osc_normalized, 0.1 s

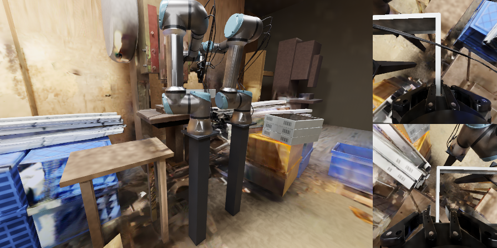R 436 -167 418, -2 4 -100, -53 85 4, 46. L 463 64 329, -5 -2 -100, 85 52 -5, 14. Camera -612 726 374, 79 -56 -25, -57 -82 0

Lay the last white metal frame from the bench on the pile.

[0.000, 0.000, 0.000, 0.000, 0.000, 0.000, -0.04, 0.001, 0.002, 0.000, 0.000, 0.000, 0.000, 0.99]
